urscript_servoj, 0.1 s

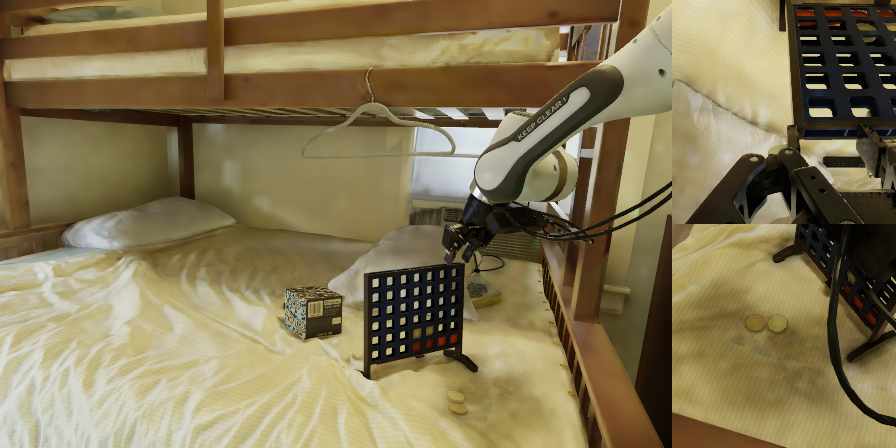R joints -24 15 3 -117 2 158 -4, 654 -244 325, 42 -13 -90, 30 95 0, 48. Camera 189 596 572, 71 -68 -19, -69 -72 4
servoj([-0.4144, 0.2627, 0.0545, -2.0485, 0.0281, 2.7640, -0.0685])
rq_move(117)

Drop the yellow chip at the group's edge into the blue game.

servoj([-0.4016, 0.2462, 0.0445, -2.0430, -0.0125, 2.7335, -0.0723])
rq_move(119)
